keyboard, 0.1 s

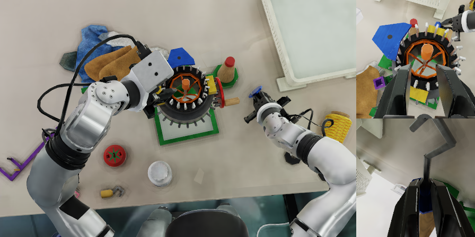R 207 884 300, -9 69 72, -70 47 -53, 10. L -19 669 250, 62 66 41, 54 2 -84, 26. Camera 927, 0 96 26, 100 0 0

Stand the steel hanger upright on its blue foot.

R> d3 r2 s4 i1 e3 j2 x10 L> a11 f10 s5 i2 q2 l3
